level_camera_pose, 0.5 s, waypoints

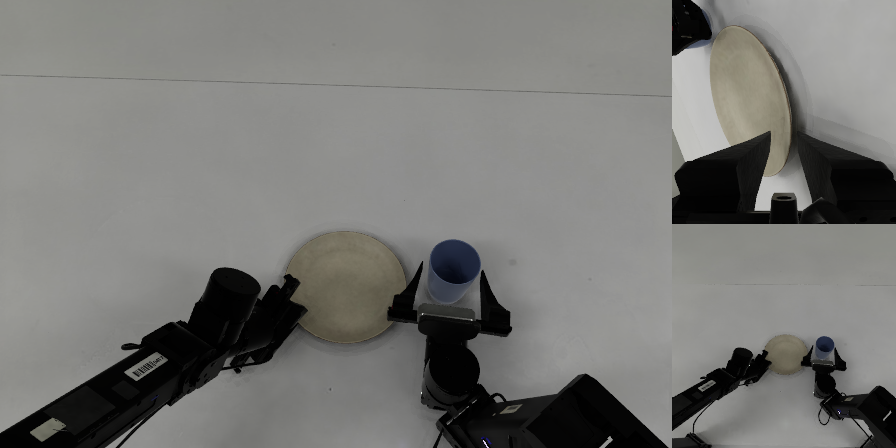R 178 823 400, 16 0 99, -99 1 16, 87. L -50 860 347, 56 69 46, -52 72 -46, 25. Camera 883, 1 86 51, 100 -1 0
R544706350516500599401501516087 L488715337556569546448572454025

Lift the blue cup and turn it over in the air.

R542703337514508599401493515079 L483707332553569549436571469044
